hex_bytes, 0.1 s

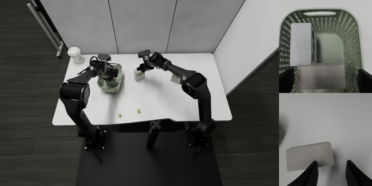R 32 800 639, -19 85 48, 93 0 37, 36. L -204 795 592, 6 89 46, 99 1 -15, 83. Camera 934, -1 88 48, 100 1 0

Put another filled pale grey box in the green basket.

7C789A7CD7BF7D988897B83A86E8137CC7F88792D4
